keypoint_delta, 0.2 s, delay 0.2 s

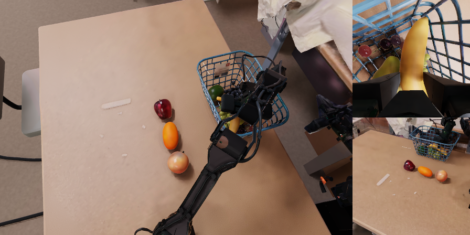R 239 757 417, -22 97 14, -97 -23 6, 36. Camera 842, 1 88 47, 100 -1 0

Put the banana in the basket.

R497518503465492500536509496
